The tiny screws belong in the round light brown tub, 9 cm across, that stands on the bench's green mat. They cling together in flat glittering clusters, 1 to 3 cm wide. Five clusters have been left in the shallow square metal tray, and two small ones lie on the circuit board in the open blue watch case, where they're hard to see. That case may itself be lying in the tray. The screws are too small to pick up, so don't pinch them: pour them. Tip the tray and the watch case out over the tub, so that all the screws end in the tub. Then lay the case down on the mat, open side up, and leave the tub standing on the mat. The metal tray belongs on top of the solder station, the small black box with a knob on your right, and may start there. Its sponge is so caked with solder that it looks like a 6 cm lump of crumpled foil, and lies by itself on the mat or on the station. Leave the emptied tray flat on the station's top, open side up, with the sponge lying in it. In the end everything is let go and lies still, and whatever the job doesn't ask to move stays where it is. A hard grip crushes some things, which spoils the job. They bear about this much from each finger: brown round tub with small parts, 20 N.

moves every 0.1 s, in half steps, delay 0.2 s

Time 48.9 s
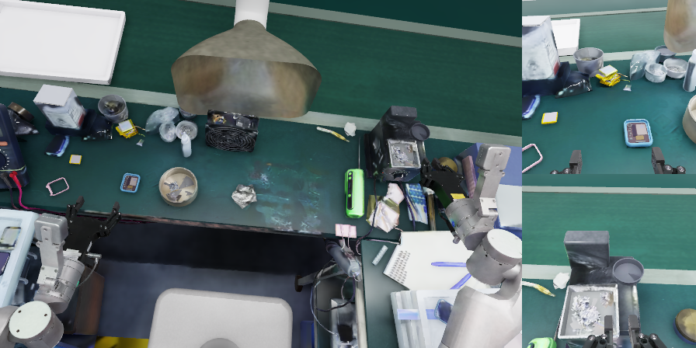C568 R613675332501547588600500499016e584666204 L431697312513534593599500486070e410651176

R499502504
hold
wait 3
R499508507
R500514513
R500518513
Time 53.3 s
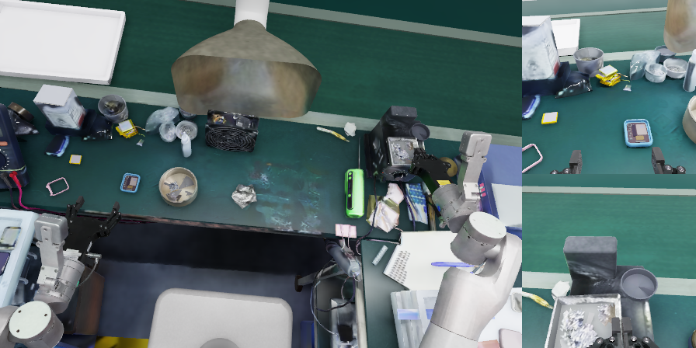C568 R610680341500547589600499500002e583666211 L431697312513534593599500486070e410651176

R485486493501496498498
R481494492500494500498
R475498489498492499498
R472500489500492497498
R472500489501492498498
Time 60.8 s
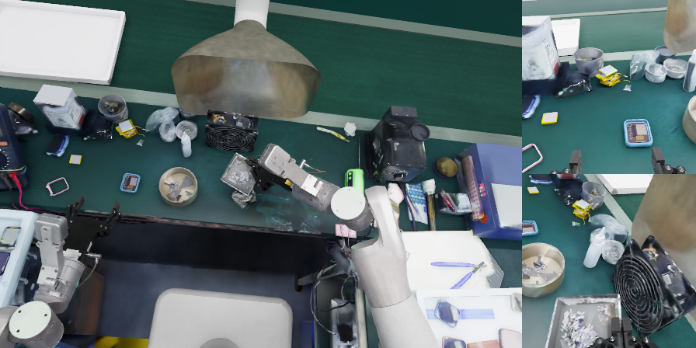C568 R511684333432548555549474583002e584665224 L431697312513534593599500486070e410651176

R469504505501492498498
R471504507501490498498
R469502508503490500498
R469502508503492500498
R469504505501492498498
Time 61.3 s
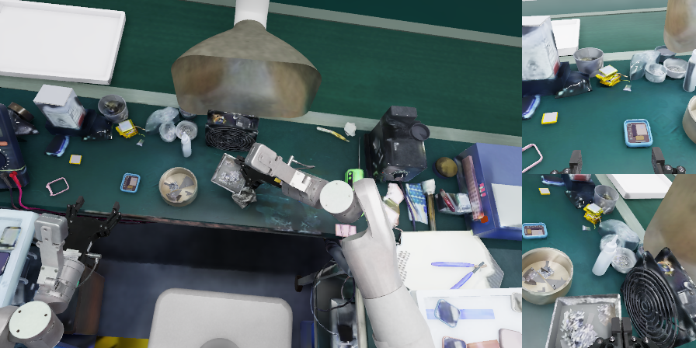C568 R504685334429549551543472586002e582665228 L431697312513534593599500486070e410651176

R469504505501492498498
R479500506
R481502507500494500498
R475506508501492498498
R471506509501492498498
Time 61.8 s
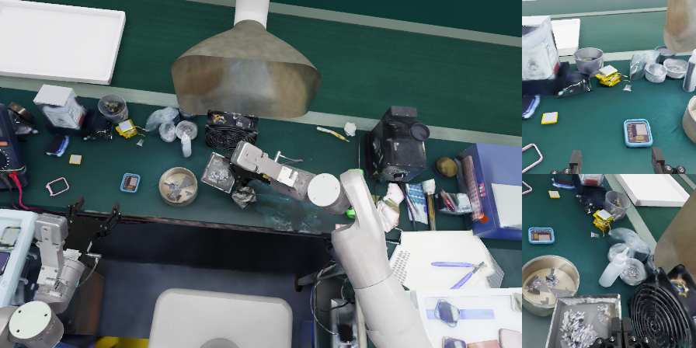C568 R498686335427549547537471588002e579665233 L431697312513534593599500486070e410651176

R469504508501492498498
R470504511501492498498
R470504511501490498498
R471504509501490498498
R472504511501492498498
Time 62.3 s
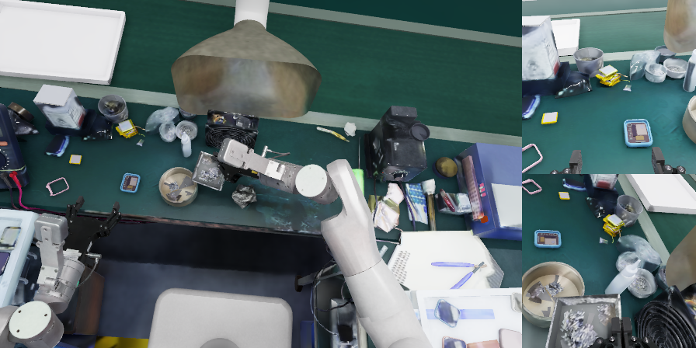C568 R491688337425551542530470590002e576664239 L431697312513534593599500486070e410651176

R481502507
R482500506501496498498
R481504507501494498498
R478504507502494501498
R479504509500494500498
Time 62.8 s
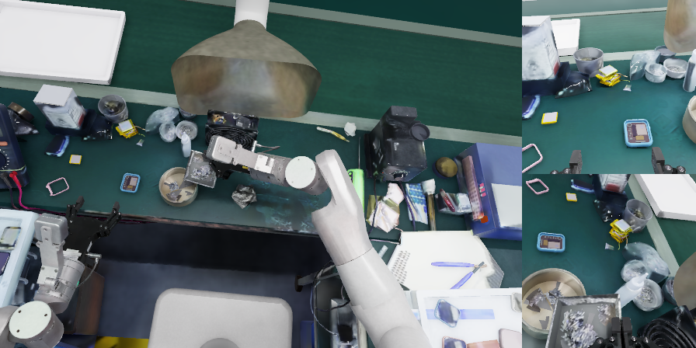C568 R486690339423552538524469592002e573662244 L431697312513534593599500486070e410651176

R481502507
R484500507503496500498
R485502505503494500498
R488504505
R489500507
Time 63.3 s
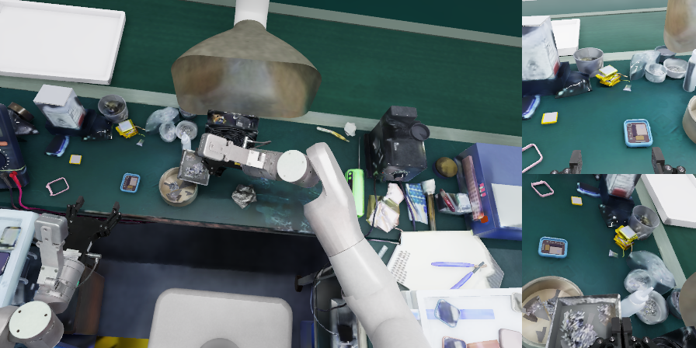C568 R482691340422552535520468593002e571661247 L431697312513534593599500486070e410651176

R489500504500496500498
R489500504
R490500505
R489502504500498500498
R489502504501496498498e503490515
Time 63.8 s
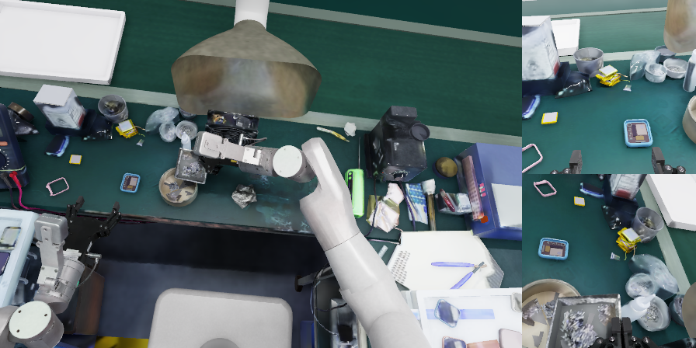C568 R480691341421552533517468593002e569660250 L431697312513534593599500486070e410651176

R489500504e505488515
R495500506
R495502506500498500498
R492502503
R489500504500496500498
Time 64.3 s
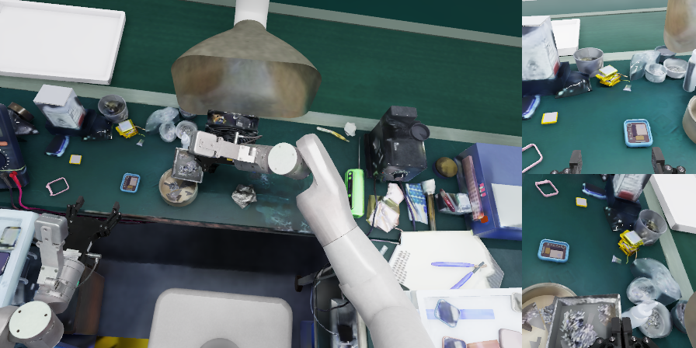C568 R478692342421553531515467593002e569658252 L431697312513534593599500486070e410651176

R490500502
R493498502
R496498499
hold
hold
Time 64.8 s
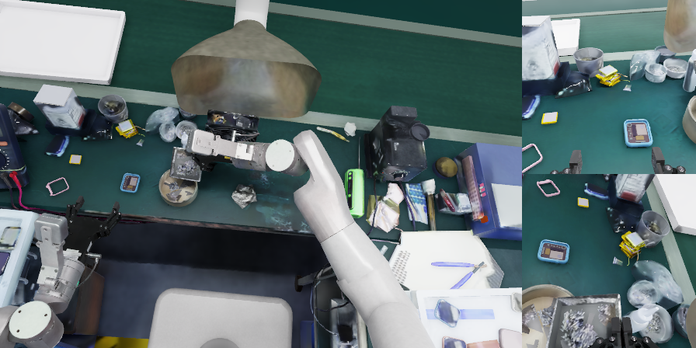C568 R476693343421553530513467594002e568658254 L431697312513534593599500486070e410651176

R494492498511498496498
R491484495523494491498
R489482491530492486498
R491484489534494484498
R488482487534494484498
R486486486533492486498
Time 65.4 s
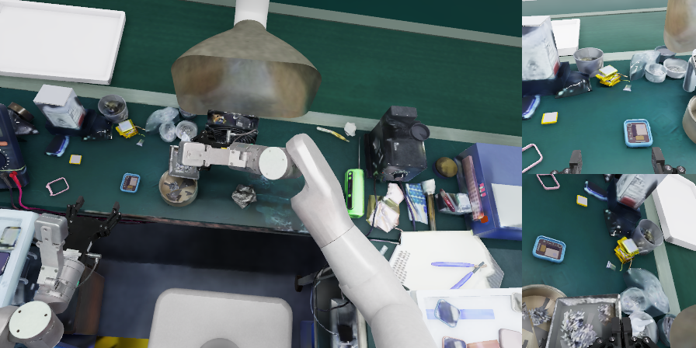C568 R474689343424553537507450586002e570658253 L431697312513534593599500486070e410651176

R489486488534492487498
R490488487534492487498
R492492485533494486498
R492492485533494486498
R492494485534494487498
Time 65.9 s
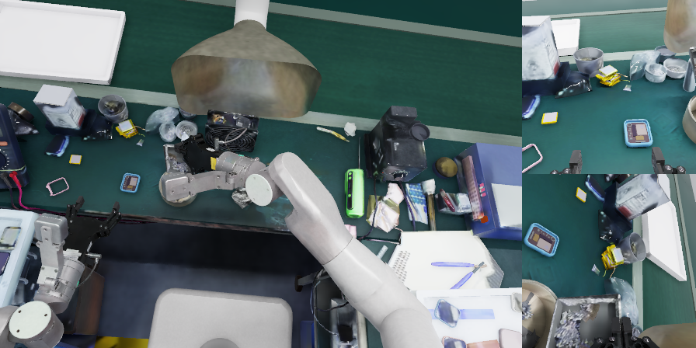C568 R471684340428549549494425566002e574658251 L431697312513534593599500486070e410651176

R493496484534492487498
R493500478533492489498
R493500478535494490498
R494506474533494489498
R494506474533494489498
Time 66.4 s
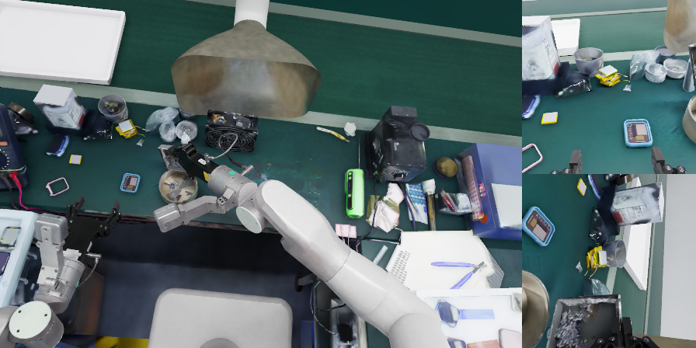C568 R469682337429538560482409537002e578658248 L431697312513534593599500486070e410651176

R495506475535494490498
R495506475535494490498
R496508473535494490498
R495506475532494490498
R500508484518496494498
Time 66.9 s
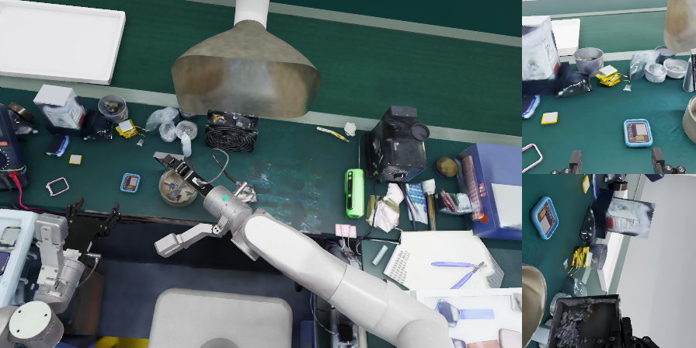C568 R467681331429523566472404504002e581659245 L431697312513534593599500486070e410651176

R503506487517498496498
R502502486525498495498
R499508483521496494498
R500508487521496494498
R503504490522498495498
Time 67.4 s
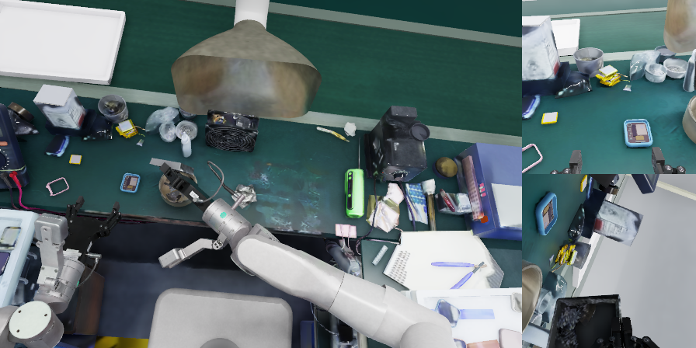C568 R465681327427512567467407481002e582659244 L431697312513534593599500486070e410651176

R502506488520498496498
R501506490514498496498
R504508493513500498498
R504508493513500498498
R502510491513500498498
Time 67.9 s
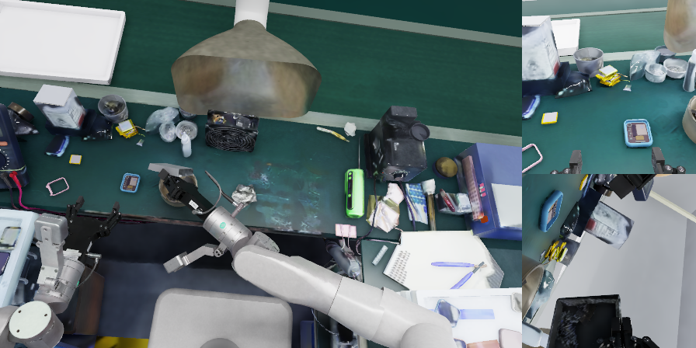C568 R465681324425503566465413464002e582659243 L431697312513534593599500486070e410651176

R499506492513500498498
R498508493513500498498
R498506493510500498498
R500506494510500498498
R500506494511500499498
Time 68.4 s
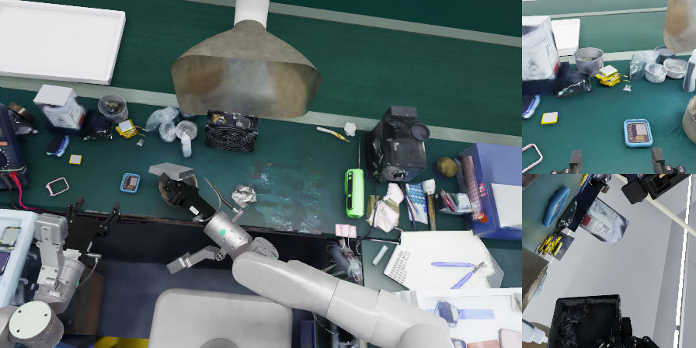C568 R465682322425497566463419454002e581660243 L431697312513534593599500486070e410651176

R501508493513502498498e491510489
R499508492513502498498
R499508492511500499498
R500508494511500499498
R500506497506500500498
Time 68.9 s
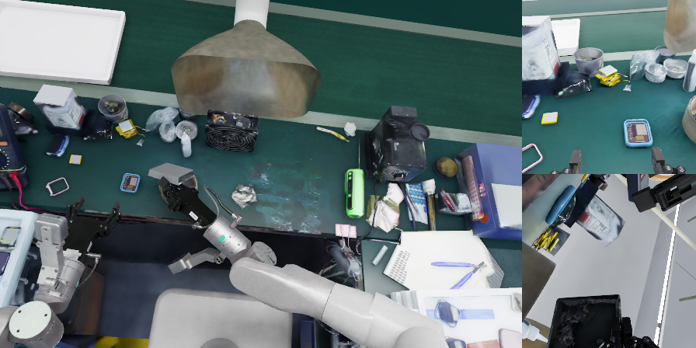C568 R465683321425491565462425445002e580661242 L431697312513534593599500486070e410651176

R500504497
hold
hold
hold
hold
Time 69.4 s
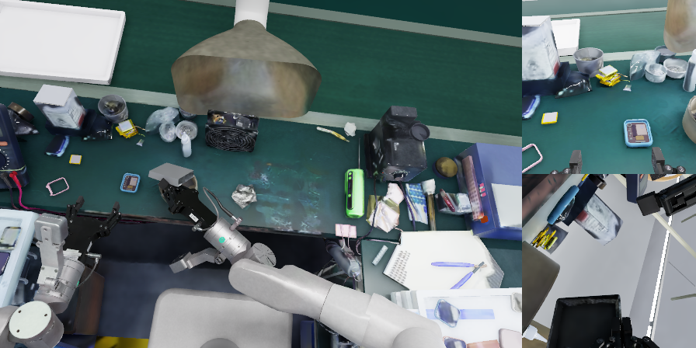C568 R465684320425489565461428443002e579662241 L431697312513534593599500486070e410651176

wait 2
R500496506492500501498
R502492510480500502498
R504486514478500505498
R504484517478502505498
R504486517475502505498
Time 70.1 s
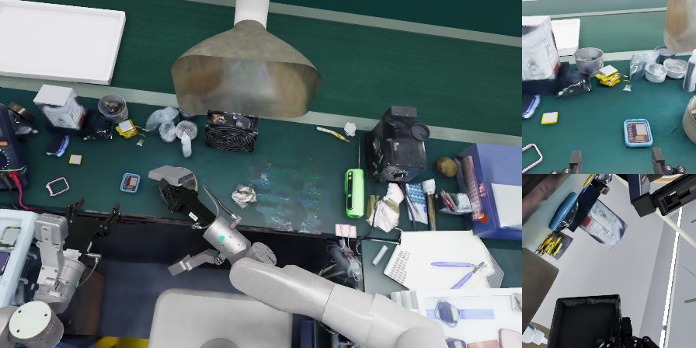C568 R465684321425494566462422450002e580661241 L431697312513534593599500486070e410651176

R503484515475500505498
R502488513466500521498
R502490507456502539498
R500498500439504556498
R498500496425504567498
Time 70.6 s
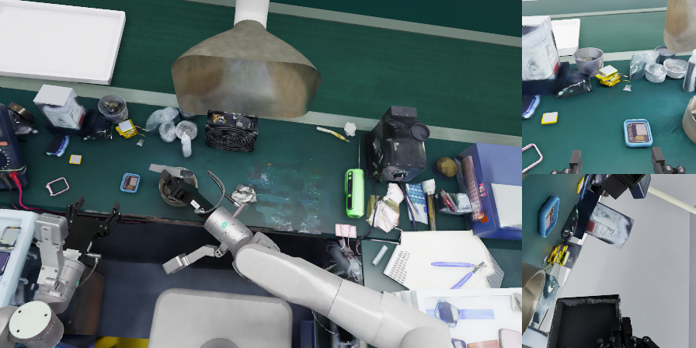C568 R466682324425504566473407475002e581661241 L431697312513534593599500486070e410651176

R500500497423504569498
R498498499427504567498
R498500499439504556498
R500500500450504547498
R500490494472502526498e482512469
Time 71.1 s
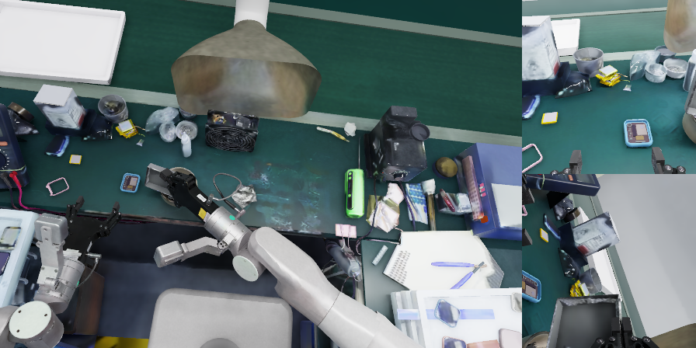C568 R466682324425504566530412538002e576666231 L431697312513534593599500486070e410651176

R499478489492500506498e495506478
R499468486
R500468487
R502472488
R502472488
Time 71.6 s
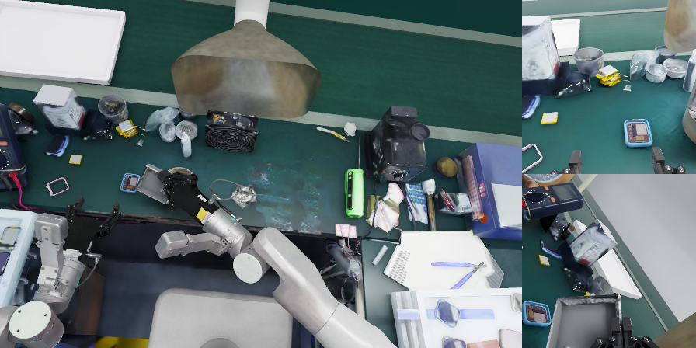C568 R465678322425504566543426552002e573669225 L431697312513534593599500486070e410651176

R502470488
R502470488
R503472487
R503472487
R502472488
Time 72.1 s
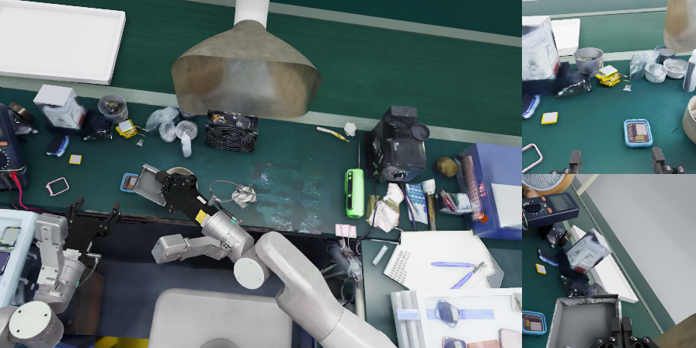C568 R465671319425504567543426552002e575668224 L431697312513534593599500486070e410651176

R501478493
R503488497
R503496500
hold
hold
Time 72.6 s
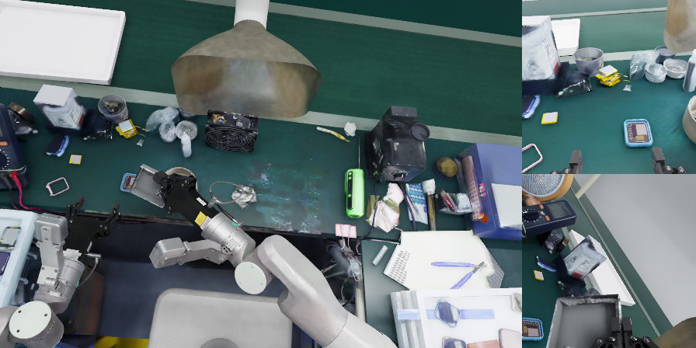C568 R465666317425504566543426552002e576668223 L431697312513534593599500486070e410651176

hold
R503500500e501500498
R509506502499500502498e507498501
R515512505495500503498e515494505
R523518509490502502498e525490508
R532520512490502502498e532486512
R544524516487502502498e539482512
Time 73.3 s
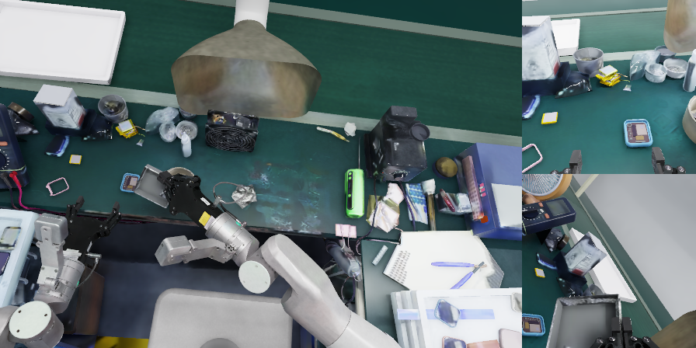C568 R468668318426505567544429554002e579667223 L431697312513534593599500486070e410651176

R554528520485504503498e545478515
R563530525483506504498e550472516
R572530530482508503498e554468514
R584532534480510504498e556464514
R595530539480514504498e559458514
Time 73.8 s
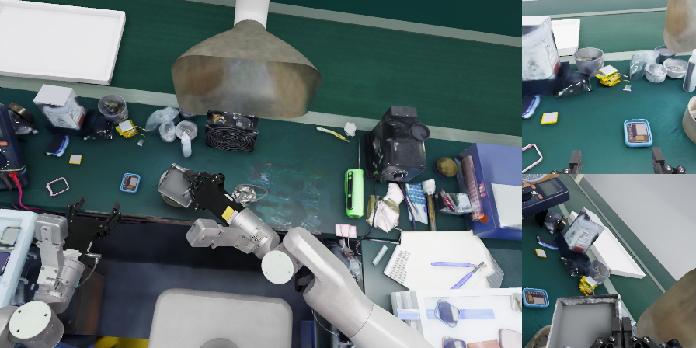C568 R480675322428512568550440563002e589662226 L431697312513534593599500486070e410651176

R608530542479516503498e561452512
R617524545478518505498e560448509
R627520548478522505498e560444507
R637514549478526505498e557440504
R644508549479530506498e555438500
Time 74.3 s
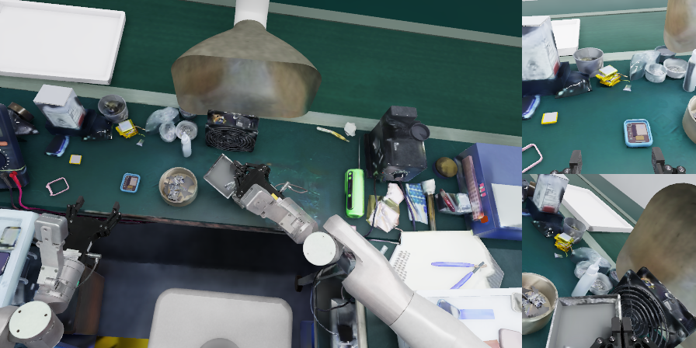C568 R506683332437523574563458566002e604651228 L431697312513534593599500486070e410651176

R650502546482532506498e551436496
R654496542482534506498e547434491
R660490537484536507498e544432488
R660484531486536507498e540434484
R658480524486536507498e534436482
